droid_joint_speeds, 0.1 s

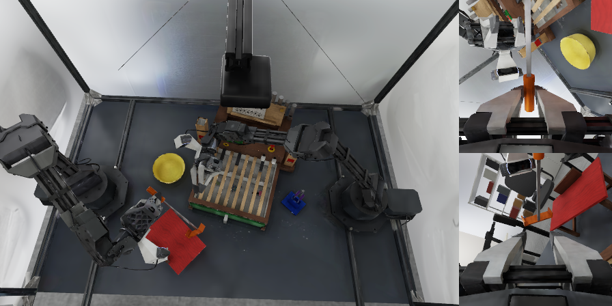R joints -20 49 -27 81 91 -51, -22 89 182, -97 22 -11, 20 46 -86, 33. L joints -51 -3 32 56 102 -10, -61 209 235, 85 -33 -42, -14 61 -78, 15. Camera -283 6 998, 43 0 -90, 4 -100 2

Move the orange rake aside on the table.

[0.00, -0.01, 0.01, -0.01, 0.00, 0.02, 0.46, 0.23, 0.55, 0.14, 0.69, 0.17, -0.34, 1.00]
